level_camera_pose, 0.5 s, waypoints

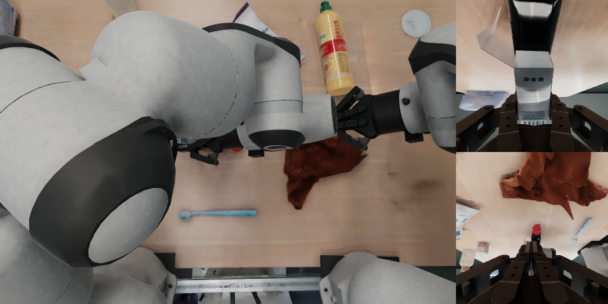R 196 760 201, -74 67 0, 0 -1 -100, 1. L -104 814 187, -86 51 -1, 0 0 -100, 33. Camera 905, -1 98 19, 100 1 0
R549690300426567500500499400001 L474703297414551499500500400033

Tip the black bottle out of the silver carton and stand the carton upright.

R549690300426567500500499400000 L458705297425566501499500400033
